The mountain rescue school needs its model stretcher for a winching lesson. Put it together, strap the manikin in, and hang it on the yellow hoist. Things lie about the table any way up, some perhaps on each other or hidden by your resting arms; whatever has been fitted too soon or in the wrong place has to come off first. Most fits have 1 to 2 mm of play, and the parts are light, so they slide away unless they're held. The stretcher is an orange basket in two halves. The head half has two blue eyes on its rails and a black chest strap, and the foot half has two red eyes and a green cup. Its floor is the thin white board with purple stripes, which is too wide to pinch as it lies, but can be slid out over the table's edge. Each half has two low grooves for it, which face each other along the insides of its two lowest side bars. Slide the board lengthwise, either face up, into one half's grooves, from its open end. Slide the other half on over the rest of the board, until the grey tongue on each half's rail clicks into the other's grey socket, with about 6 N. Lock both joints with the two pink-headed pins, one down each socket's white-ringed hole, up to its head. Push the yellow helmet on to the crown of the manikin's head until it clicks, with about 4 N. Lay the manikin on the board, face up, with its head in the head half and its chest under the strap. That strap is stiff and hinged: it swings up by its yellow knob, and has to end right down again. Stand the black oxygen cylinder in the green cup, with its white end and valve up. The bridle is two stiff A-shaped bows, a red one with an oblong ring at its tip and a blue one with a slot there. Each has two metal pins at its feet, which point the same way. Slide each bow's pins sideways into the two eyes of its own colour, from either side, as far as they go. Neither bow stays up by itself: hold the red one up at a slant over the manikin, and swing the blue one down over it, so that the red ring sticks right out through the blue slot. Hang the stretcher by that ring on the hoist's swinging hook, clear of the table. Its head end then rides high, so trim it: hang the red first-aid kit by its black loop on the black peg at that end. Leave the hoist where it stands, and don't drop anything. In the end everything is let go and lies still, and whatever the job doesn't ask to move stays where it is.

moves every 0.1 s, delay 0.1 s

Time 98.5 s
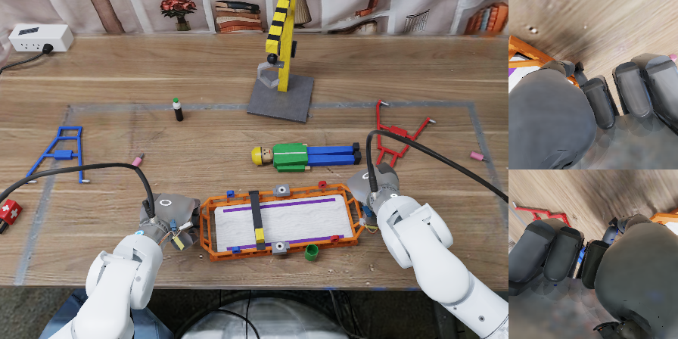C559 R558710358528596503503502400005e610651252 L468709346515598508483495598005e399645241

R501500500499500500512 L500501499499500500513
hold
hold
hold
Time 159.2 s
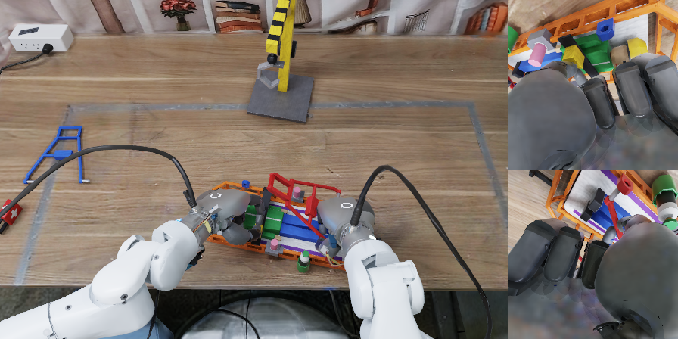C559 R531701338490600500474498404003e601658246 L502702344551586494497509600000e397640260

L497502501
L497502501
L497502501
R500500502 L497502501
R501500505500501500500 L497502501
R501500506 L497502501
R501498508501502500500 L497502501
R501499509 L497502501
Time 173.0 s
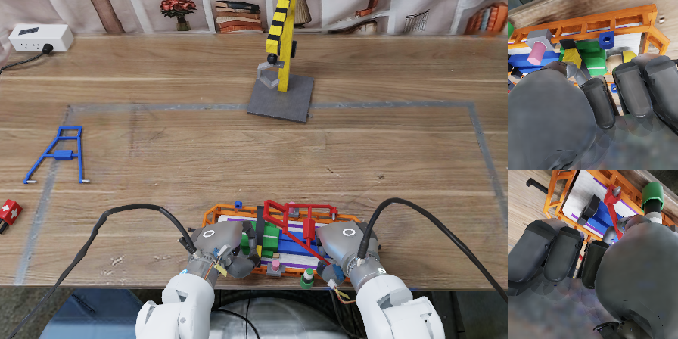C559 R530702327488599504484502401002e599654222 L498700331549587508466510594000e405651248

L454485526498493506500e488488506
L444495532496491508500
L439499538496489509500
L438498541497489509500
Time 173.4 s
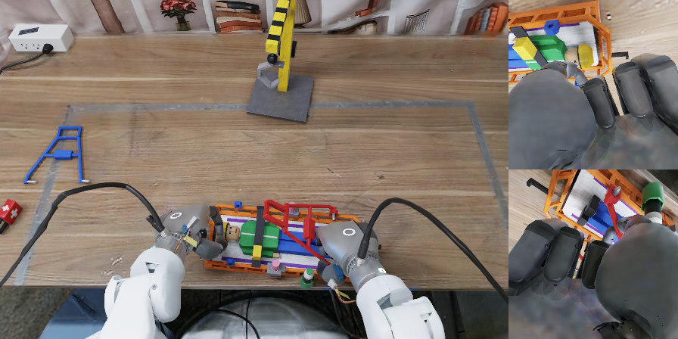C559 R530702327488599504484502401002e599654222 L480698338541591506457514589000e400646252

L440497540496490509500
L438497540496489510500e496491518
L438497541496489510500e498492519
L441499539496489508500
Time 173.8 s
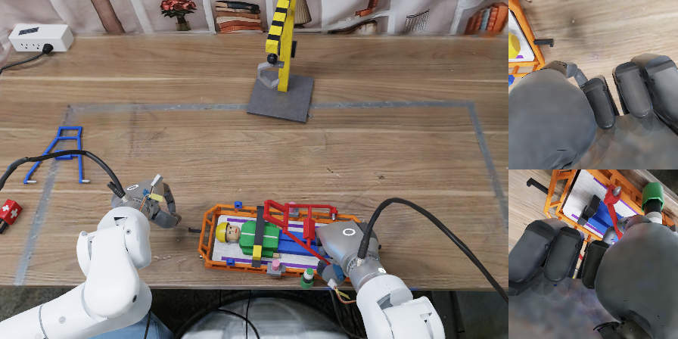C559 R530702327488599504484502401002e599654222 L456699351528596502443515581000e397641260

L441498540496489509514
L439497540496489509506
L439496540496490509510e502491525
L439497539496490510508e506494524
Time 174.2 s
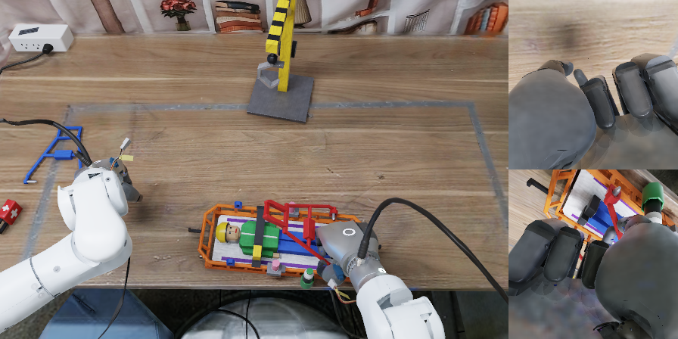C559 R530702327488599504484502401002e599654222 L433701363516599497430514570007e396636269

L440499539495489509515
L442499538495489508512
L442497539496489509516
L443497539496490509511
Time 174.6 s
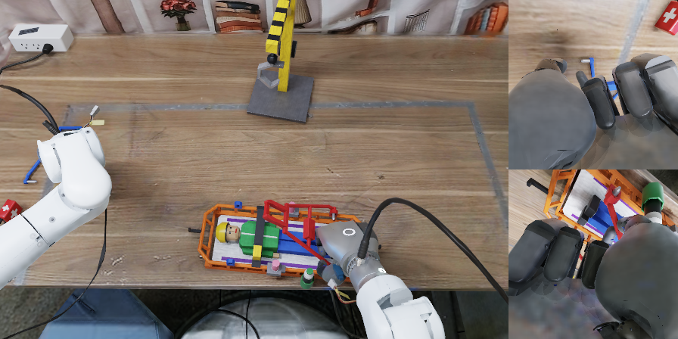C559 R530702327488599504484502401002e599654222 L408703376504599489419510558023e399634279

L444498539495490509505
L442498539495489509500
L450497535496490507500
L458496531497492506500
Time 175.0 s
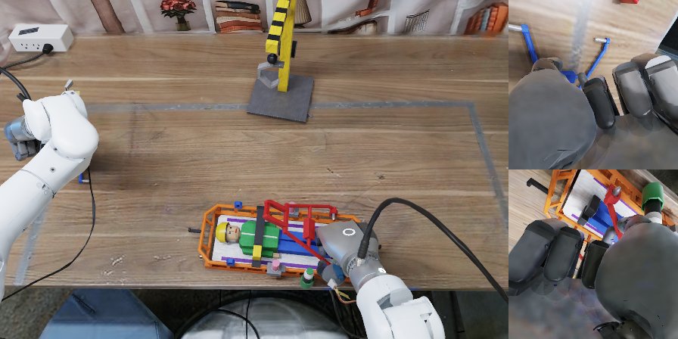C559 R530702327488599504484502401002e599654222 L385705388494598480411504546030e407631293

L471496523498494504500
L482496517499496503500
L493496511
L500496506
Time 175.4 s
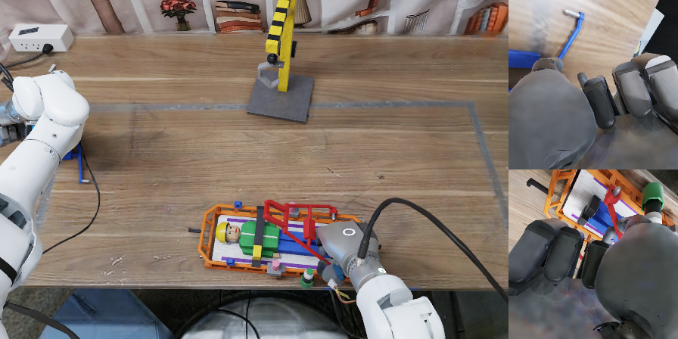C559 R530702327488599504484502401002e599654222 L373706395490596476408500539030e417628304

L502497504
L502498503
L502498503
L502498503
L502498503
L502498503
L502499502
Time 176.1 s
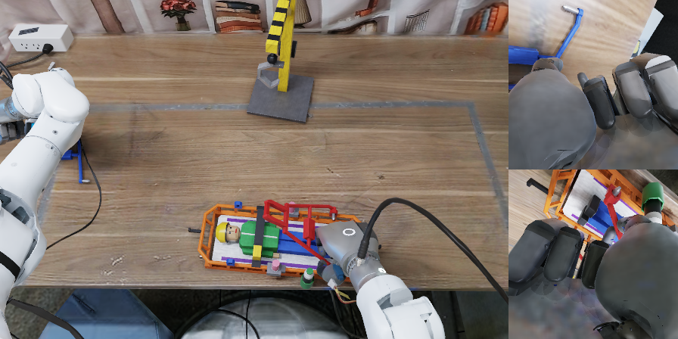C559 R530702327488599504484502401002e599654222 L373705396489597476408500539030e418627306

hold
hold
hold
L497508489500499500496
L494515480
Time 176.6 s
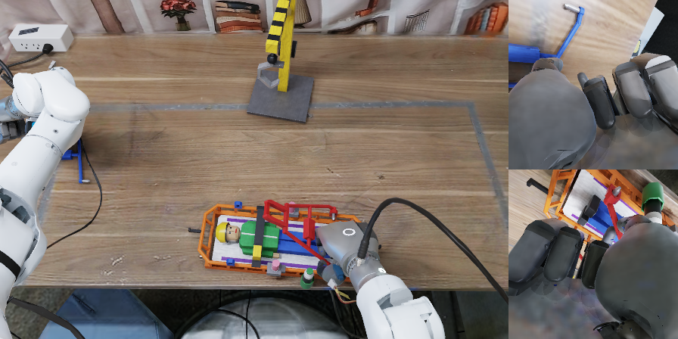C559 R530702327488599504484502401002e599654222 L374705396490597477408500539030e418627305

L491515479
L492515483
L494514487
L495514488
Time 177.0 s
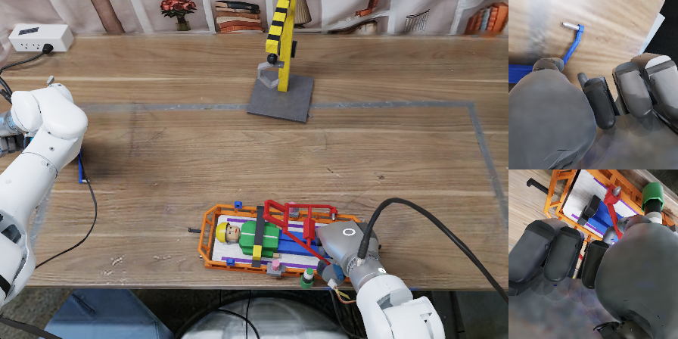C559 R530702327488599504484502401002e599654222 L372710390490597477408500538028e414631300

L495512491
L496510494
L497509496
L499510496
